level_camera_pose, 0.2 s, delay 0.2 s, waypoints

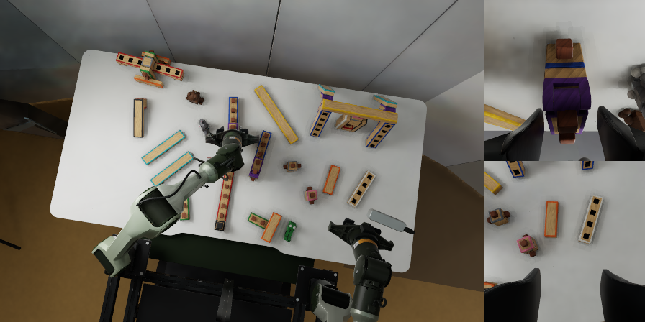R 308 1056 -50, 12 90 42, 95 2 -31, 46. L -33 1236 232, 0 87 50, -100 -1 1, 48. Camera 1295, 0 99 11, 100 0 0
R577764237512590542595502469046 L492809308500587550400499501048

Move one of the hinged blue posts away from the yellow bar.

R577764238512590542595502469047 L492813311501587550400501501048
